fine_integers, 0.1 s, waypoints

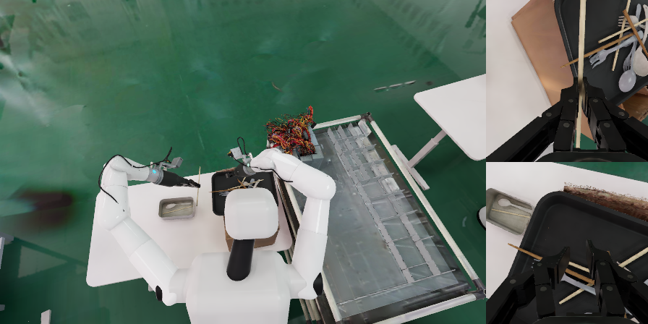R 546 30 404, 33 40 -85, 44 -86 -23, 18. L 485 202 405, 18 -60 -78, -22 -80 56, 4. Camera -107 -27 1581, 52 0 -85, -3 -100 -2
54582,3037,40381,-26768,-5624,-6050,1844,48538,20159,40488,24874,-1996,3147,414

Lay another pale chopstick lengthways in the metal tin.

54599,2350,39816,-27063,-6514,-6338,1810,48845,22773,39760,25495,-2849,3471,0
